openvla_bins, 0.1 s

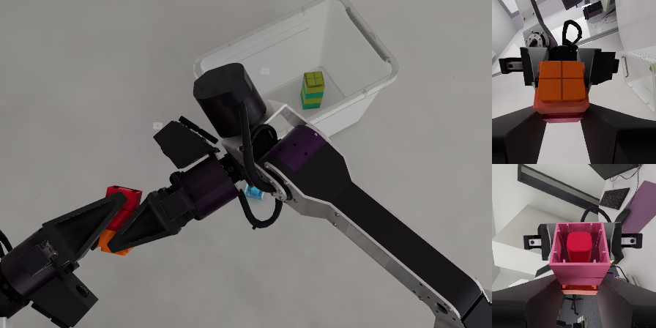R -133 82 614, -84 54 1, 0 -1 100, 30. L -136 40 614, 79 -61 -1, -1 -2 100, 31. Camera 946, 0 -40 -92

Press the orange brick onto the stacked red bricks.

128 130 128 128 128 128 0 128 128 128 128 128 129 0
